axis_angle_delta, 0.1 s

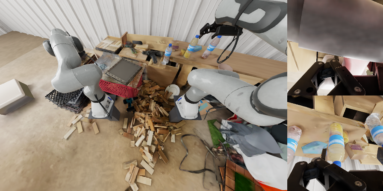R 348 -442 401, 48 1 -88, 3 100 2, 88. L 641 955 -6, 8 57 -82, -99 14 0, 50. Camera -320 2 718, 49 1 -87, 1 -100 0

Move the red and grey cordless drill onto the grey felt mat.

left position: -0.1 0.1 4.2; gripper: 1.1
